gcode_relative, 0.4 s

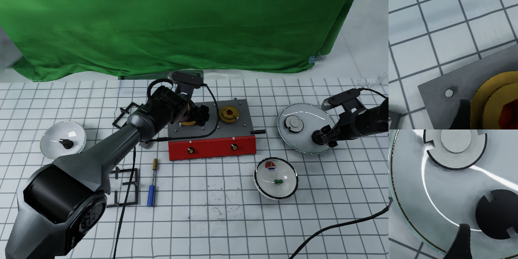R 424 -355 65, 30 12 -94, 42 -91 2, 64. L 487 40 68, 48 -15 -87, -31 -95 0, 72. Camera 89 18 676, 49 1 -87, 1 -100 0

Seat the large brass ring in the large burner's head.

T1 G91 G1 X0.0 Y0.0 Z0.0 A0.0 B0.0 C0.0 S63.4
T2 G91 G1 X0.6 Y0.1 Z-0.5 A0.0 B0.0 C0.0 S30.7
